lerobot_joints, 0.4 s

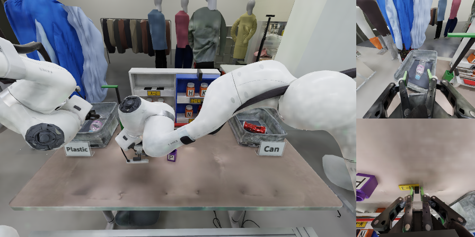R joints 16 45 47 -92 -62 125 -93, 480 154 22, 37 2 -93, -6 100 0, 24. L joints 16 -28 -18 -154 128 159 -144, 516 419 206, 87 34 -35, 36 -93 0, 59. Camera -58 15 561, 83 -3 -55, -2 -100 2
{"right_j1.pos": 16.2, "right_j2.pos": 45.0, "right_j3.pos": 47.0, "right_j4.pos": -92.2, "right_j5.pos": -61.6, "right_j6.pos": 124.8, "right_j7.pos": -92.7, "right_grip.pos": 27, "left_j1.pos": 15.7, "left_j2.pos": -27.9, "left_j3.pos": -18.5, "left_j4.pos": -154.3, "left_j5.pos": 128.2, "left_j6.pos": 158.6, "left_j7.pos": -144.5, "left_grip.pos": 68}

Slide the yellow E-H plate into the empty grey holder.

{"right_j1.pos": 15.7, "right_j2.pos": 44.1, "right_j3.pos": 47.8, "right_j4.pos": -92.2, "right_j5.pos": -61.0, "right_j6.pos": 124.0, "right_j7.pos": -93.3, "right_grip.pos": 0, "left_j1.pos": 15.7, "left_j2.pos": -27.9, "left_j3.pos": -18.5, "left_j4.pos": -154.3, "left_j5.pos": 128.2, "left_j6.pos": 158.6, "left_j7.pos": -144.5, "left_grip.pos": 67}
